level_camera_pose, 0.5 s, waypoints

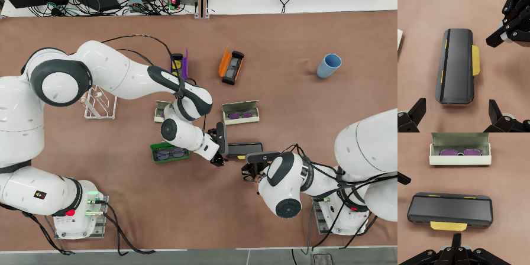R 217 965 226, -6 82 57, 99 -1 12, 0. L 109 978 281, 60 80 3, 4 0 -100, 89. Camera 1024, -1 94 35, 100 1 0
R554741307494582557599499512000 L527745320560580503504500400089

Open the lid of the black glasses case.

R553743306493582556599500513000 L529745322562578503505499400089
